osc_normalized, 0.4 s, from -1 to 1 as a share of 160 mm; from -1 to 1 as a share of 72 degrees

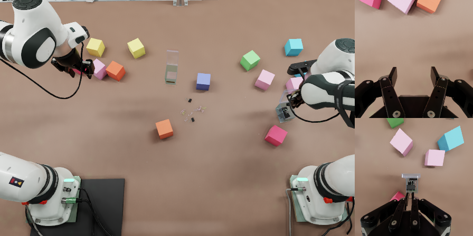R 298 -455 131, -8 -1 -100, 19 -98 0, 14. L 382 390 239, 0 0 -100, -11 -99 0, 63. Camera -95 17 1036, 35 1 -94, 0 -100 -1

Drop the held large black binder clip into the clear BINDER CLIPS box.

[0.003, 0.004, -0.004, 0.000, -0.002, 0.001, 1.00, -0.003, 0.000, 0.004, 0.000, 0.000, 0.000, -0.41]
